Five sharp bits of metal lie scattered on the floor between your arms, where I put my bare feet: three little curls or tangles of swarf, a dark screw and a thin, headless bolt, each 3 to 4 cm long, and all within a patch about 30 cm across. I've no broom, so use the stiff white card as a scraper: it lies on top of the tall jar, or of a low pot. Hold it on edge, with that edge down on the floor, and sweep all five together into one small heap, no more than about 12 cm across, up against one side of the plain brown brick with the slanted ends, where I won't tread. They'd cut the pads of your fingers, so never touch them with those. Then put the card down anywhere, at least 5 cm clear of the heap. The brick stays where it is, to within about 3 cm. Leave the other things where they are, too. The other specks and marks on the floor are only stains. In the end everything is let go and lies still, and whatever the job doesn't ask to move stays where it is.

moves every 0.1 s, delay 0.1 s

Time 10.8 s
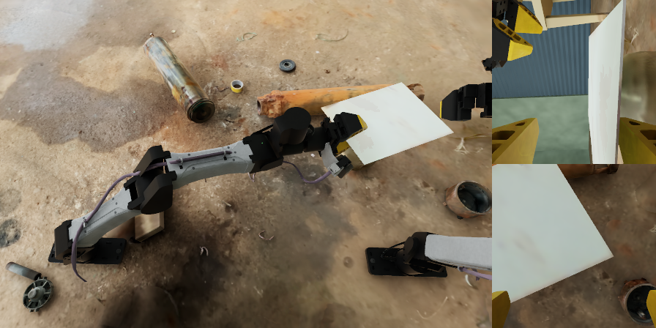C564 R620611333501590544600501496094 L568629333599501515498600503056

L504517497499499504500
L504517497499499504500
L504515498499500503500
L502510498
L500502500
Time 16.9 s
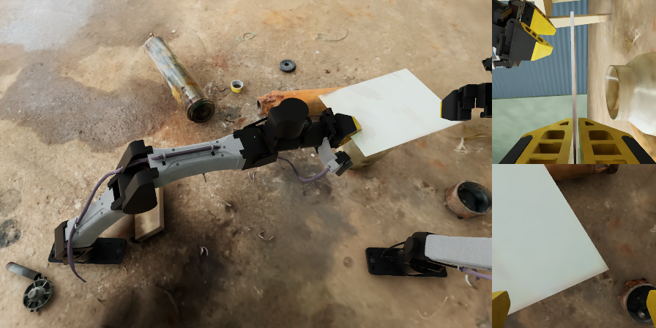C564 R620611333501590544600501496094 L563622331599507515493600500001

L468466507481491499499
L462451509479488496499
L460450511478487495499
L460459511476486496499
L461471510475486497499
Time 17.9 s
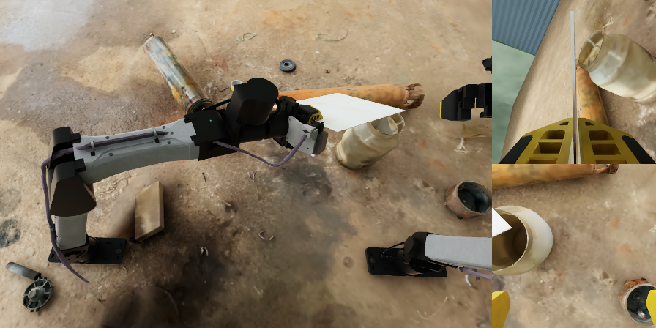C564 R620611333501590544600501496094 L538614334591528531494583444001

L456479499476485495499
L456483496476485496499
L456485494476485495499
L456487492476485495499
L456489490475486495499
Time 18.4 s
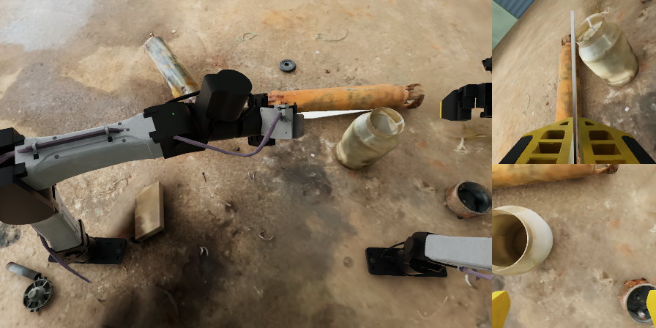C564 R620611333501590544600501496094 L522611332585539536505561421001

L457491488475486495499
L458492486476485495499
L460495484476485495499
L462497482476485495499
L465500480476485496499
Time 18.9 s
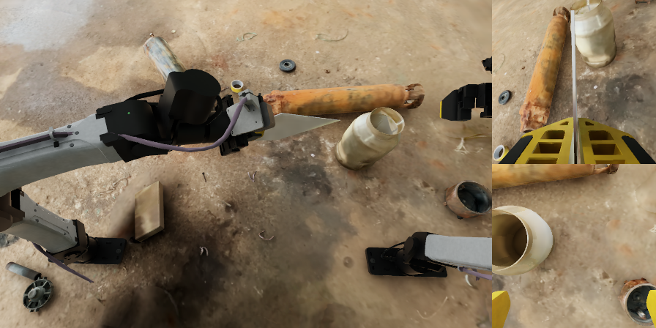C564 R620611333501590544600501496094 L506611326579549536521534408001

L467502478476486496499
L471503474476486496499
L474504472476486497499
L477505471476486497499
L480505471476485497499
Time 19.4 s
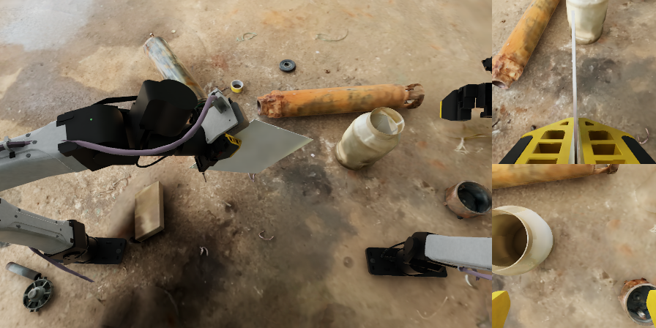C564 R620611333501590544600501496094 L494614317573560532537504407001

L483506471476484498499
L485507470477484498499
L490507469477483498499
L492506469478483499499
L495506468478482500499
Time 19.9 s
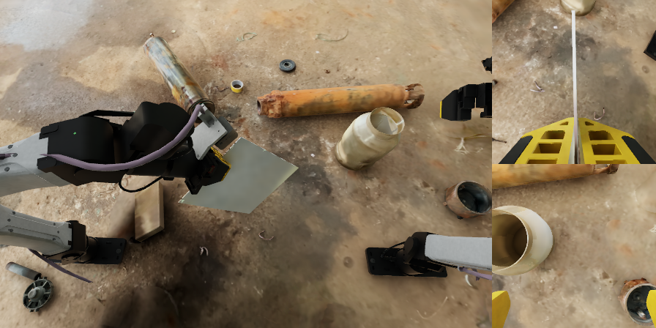C564 R620611333501590544600501496094 L488619304567570524553478418001

L499504468479481499499
L505502466480479499499
L510503466480478500499
L512507467482479501499
L512507471484480500499
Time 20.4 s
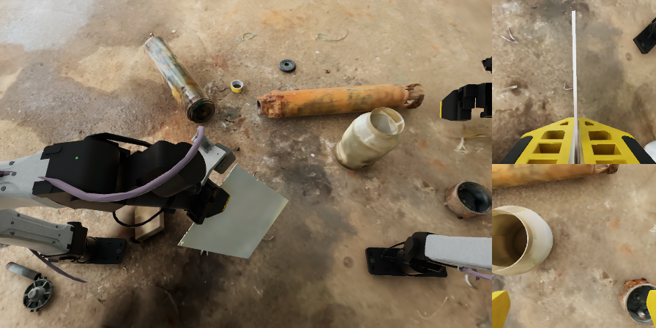C564 R620611333501590544600501496094 L488623288559579517570461440001

L510505475488482500499
L507501484492487500499
L506501489495489499499
L506502491496491499499
L506503490497493500499
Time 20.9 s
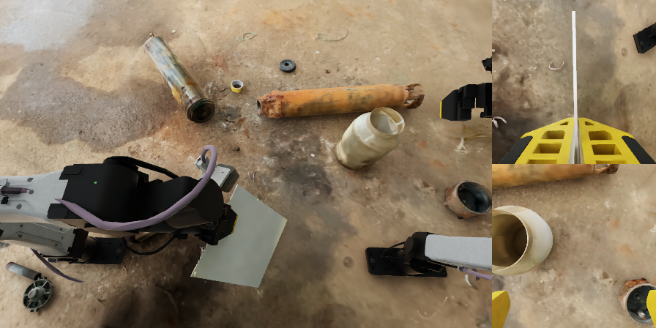C564 R620611333501590544600501496094 L490627279554583514579455458001

L506504491498494500499
L506503493499495500499
L505501493499496500499
L505501493500496500499
L505501493500497500499
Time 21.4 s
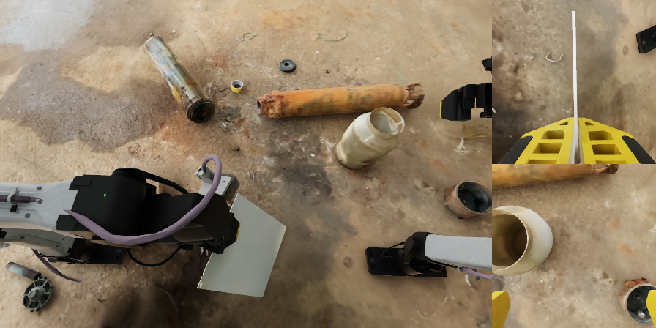C564 R620611333501590544600501496094 L491630275552584514582454466001

L505500495
L504498498
L504497499
L504496499
L504496499
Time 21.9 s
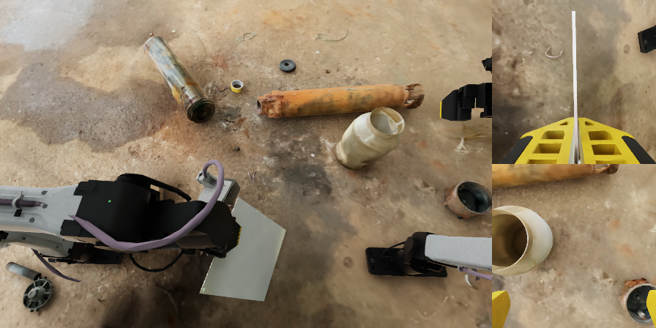C564 R620611333501590544600501496094 L491631274552585513583454468001

L504496499
L502497500
hold
hold
hold
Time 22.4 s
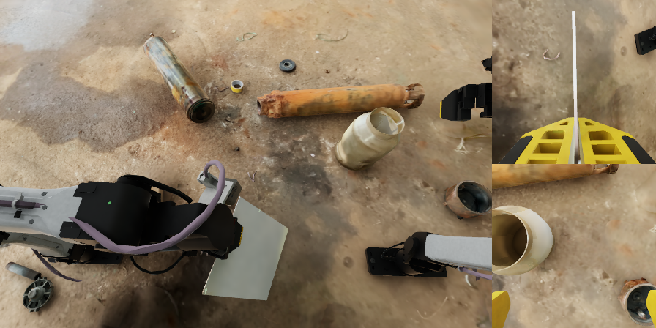C564 R620611333501590544600501496094 L492630273552584515583454468001

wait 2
L500507499
L500514498
L500518497500499500499
L496523498
L490522501
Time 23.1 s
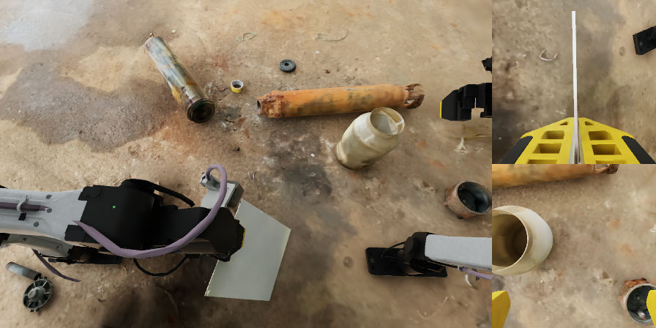C564 R620611333501590544600501496094 L494632273553583515582453467001

L484522504501499502499
L472515509501499503499
L463508513501499503499
L454506517501499505499
L450505520502500506499
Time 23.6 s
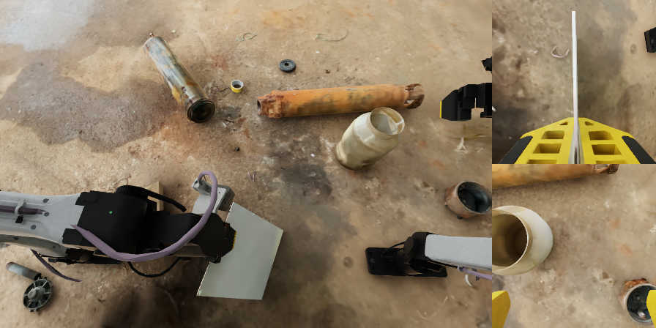C564 R620611333501590544600501496094 L487636273552584516583454467001

L462505517501500505499
L464506518501505505499
L463507521501509505499
L467507517501509505499
L472507519501515505499
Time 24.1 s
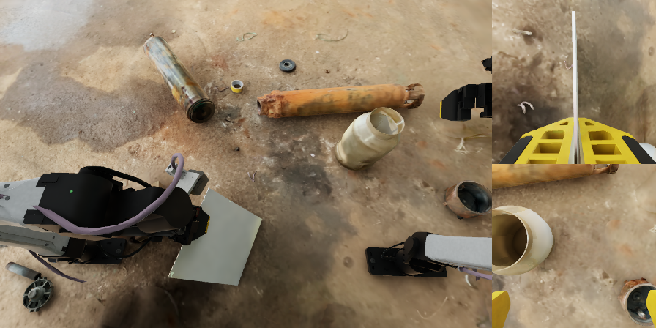C564 R620611333501590544600501496094 L474635282550585517584458465001

L476508521501522505499
L476508525501527505499
L477508525502531505499
L482508523502533504499
L485507524503534503499
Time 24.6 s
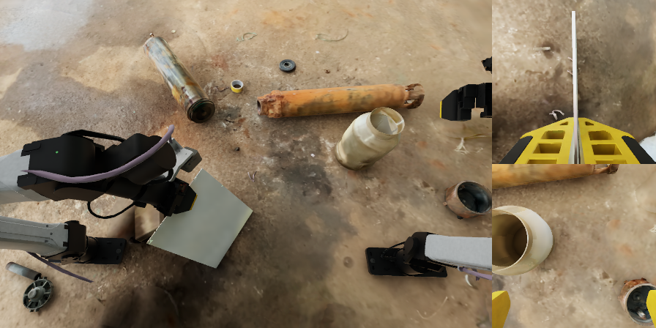C564 R620611333501590544600501496094 L467634294550586507575461447001

L489506524504535503499
L492506526505535503499
L493505529505536503499
L494505532506536502499
L491505537507530502499
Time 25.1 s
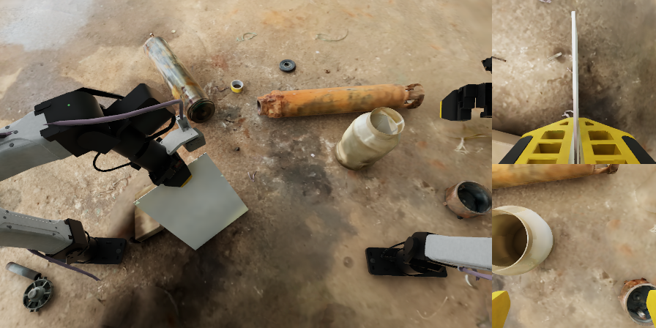C564 R620611333501590544600501496094 L465633306547588491553463424001

L487505540508523501499
L488505531508516501499
L486505530509511502499
L484504533510508502499
L482505536510505503499
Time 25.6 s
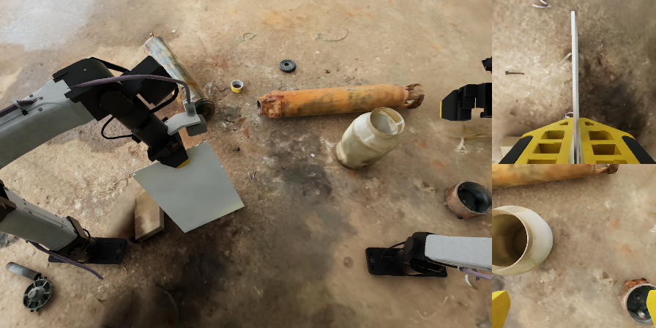C564 R620611333501590544600501496094 L462633316545588481537463415001

L483505534510504503499
L488495524509504503499
L490485517509504504499
L496477511513503506499
L503473504515501505499
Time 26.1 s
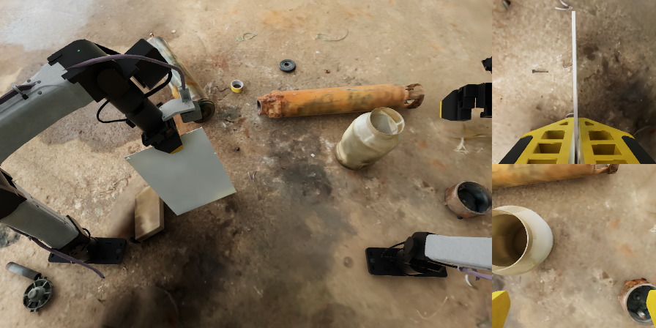C564 R620611333501590544600501496094 L459630325541590487536471411001

L507481501518500507499
L508490498518498509499
L504496501519496510499
L502496504522495510499
L502496506524495508499
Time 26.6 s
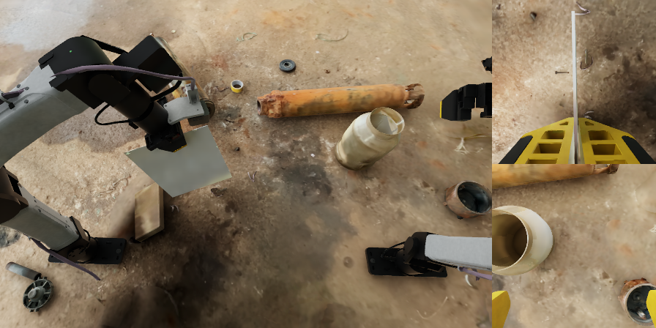C564 R620611333501590544600501496094 L462624324530595508534497406001

L501497505524495508499
L497501504519495506499
L494504503514495504499
L493505503511495502499
L494504501509496501499
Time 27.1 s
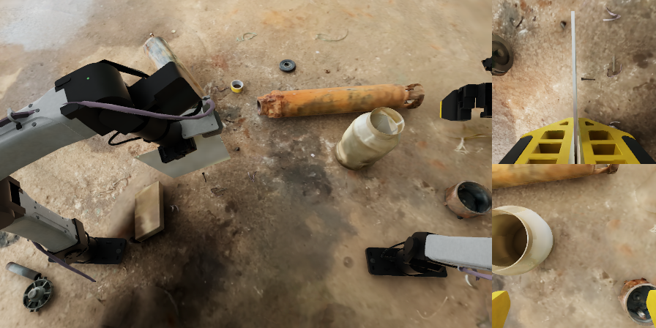C564 R620611333501590544600501496094 L466625324522592531535523409001

L494503499507497500499
L494501499505498500499
L493499499503498499499
L494498499
L494498498
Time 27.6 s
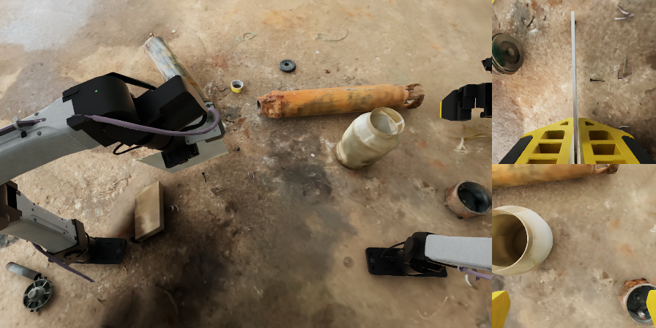C564 R620611333501590544600501496094 L466627325519590538535530411001

L494498498
L495498497
L496498498
L498499499
hold
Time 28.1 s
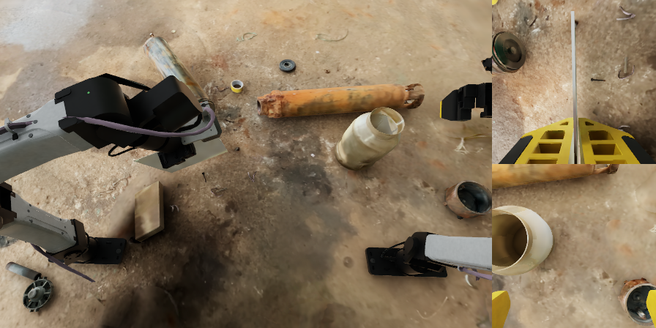C564 R620611333501590544600501496094 L465626324520590539537530412001

hold
hold
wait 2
L500507500
L500513500
L499515499
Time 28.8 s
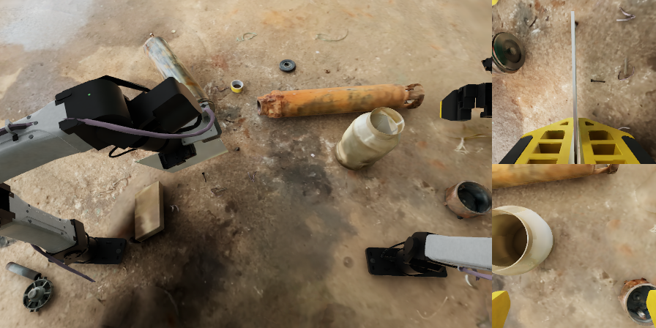C564 R620611333501590544600501496094 L465627324521589540537530412001

L499513499
L502510494
L504511490
L509514482
L511515476
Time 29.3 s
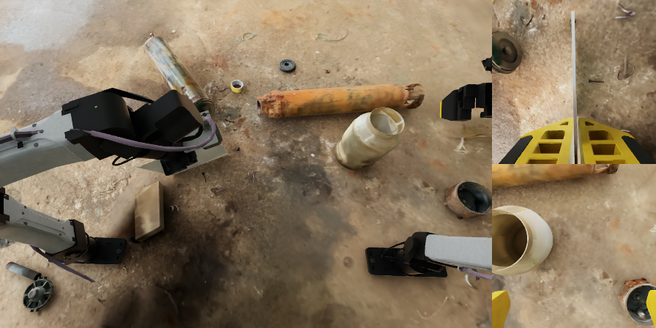C564 R620611333501590544600501496094 L465631323521588542536533413001

L514513468496499500499
L518511461494498499499
L517510461493498499499
L516510465493497499499
L516510472493496499499
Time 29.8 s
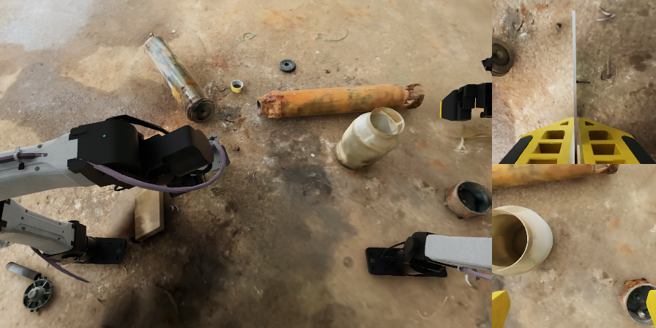C564 R620611333501590544600501496094 L469632312521587545534537413001

L516509474492496499499
L513497481491497499499
L510486487491497499499
L510477496491493494499
L512472504492489491499
